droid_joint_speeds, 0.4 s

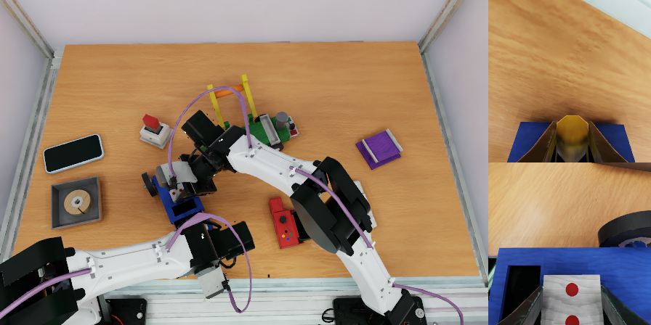R joints 46 134 104 -37 -42 -60, 274 150 56, -30 66 -68, 91 42 0, 36. L joints -67 94 51 -47 -15 88, 143 90 31, 24 10 -96, -42 91 -1, 20. Camera 0 -3 863, 40 -1 -92, -1 -100 1

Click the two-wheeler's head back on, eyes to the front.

[0.01, 0.00, 0.01, -0.05, -0.01, -0.01, 0.73, 0.03, 0.01, 0.01, 0.00, 0.00, 0.02, 0.43]
